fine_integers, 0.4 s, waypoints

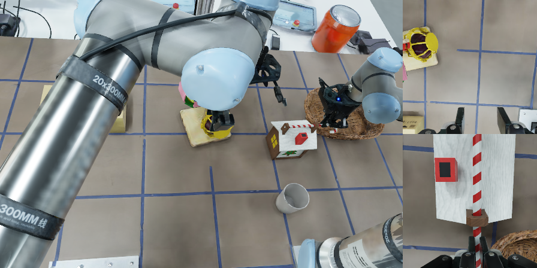R 495 -387 174, 0 1 -100, 100 7 0, 8. L 338 73 434, -1 0 -100, -100 -7 1, 40. Camera 1 199 954, 49 -16 -86, -8 -99 14
49464,-38668,17379,-21385,-22999,-95,819,33840,7315,43427,22996,-21332,-47,3966

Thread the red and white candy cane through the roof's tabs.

49419,-37991,17382,-21440,-22971,-63,13,33849,7305,43437,23000,-21338,-52,3900
